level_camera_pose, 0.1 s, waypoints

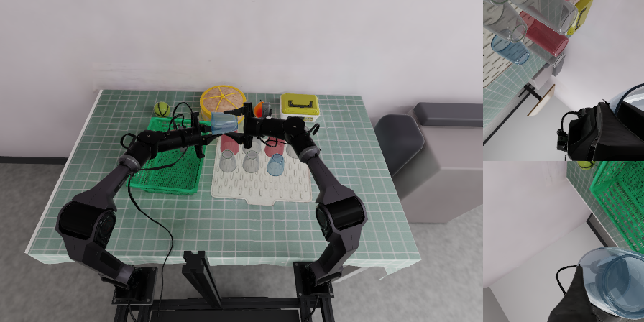R -24 615 559, -85 31 43, 4 85 -53, 64. L -63 643 547, 82 29 50, -10 -77 63, 13. Camera 926, 2 83 56, 100 -3 0
R494654390415531543504585447064 L484661387582529550490423563013

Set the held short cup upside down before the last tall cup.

R494654390416531544504585448043 L484661387582529550490423563034
